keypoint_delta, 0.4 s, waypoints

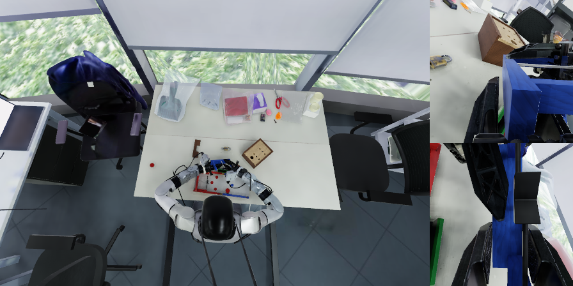R 68 1022 231, -76 29 58, 17 -78 61, 29. L 44 1025 227, 94 13 32, 34 -53 -78, 23. Camera 1122, 1 95 32, 100 -1 0

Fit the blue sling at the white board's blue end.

R500500500505478518496523483 L490497502500506501503497496
